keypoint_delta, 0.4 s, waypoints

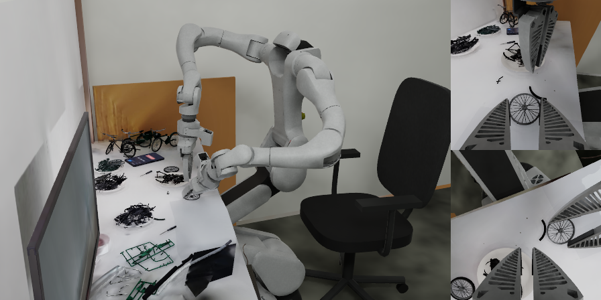R -152 759 1766, -5 100 1, -17 0 -99, 21. L -128 790 1677, -37 64 67, 87 0 49, 60. Camera 809, 0 34 94, 100 0 0

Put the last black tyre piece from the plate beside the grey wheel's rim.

R468503526490500507493500497 L500500500496500498504500502
